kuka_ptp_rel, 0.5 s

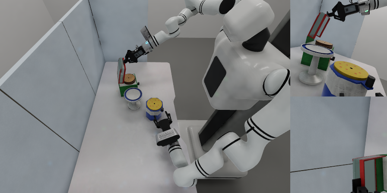R joints 29 62 -135 -112 7 40 167, 502 -235 254, 84 19 -51, -50 -11 -86, 0. L joints -22 -120 51 19 105 92 -57, 287 43 89, 22 -96 -19, -92 -27 28, 62. Camera 375 431 730, 0 -64 -77, -100 -1 0

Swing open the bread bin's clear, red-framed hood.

R: PTP_REL {A1 6.22, A2 -1.06, A3 -1.67, A4 4.38, A5 7.12, A6 -1.12, A7 -1.47}
